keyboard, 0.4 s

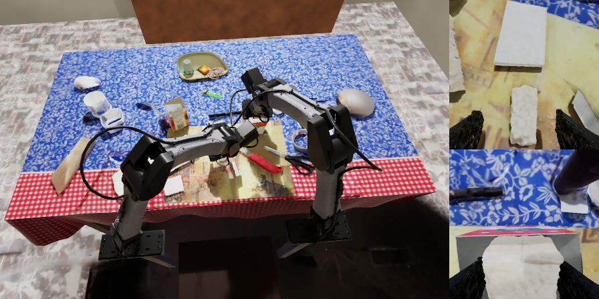R 103 772 590, -4 92 39, 100 1 8, 59. L -35 812 464, -22 84 50, 92 0 40, 64. Camera 871, -1 87 49, 100 2 0

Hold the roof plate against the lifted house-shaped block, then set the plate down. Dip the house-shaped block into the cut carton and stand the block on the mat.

R> x4 L> x1
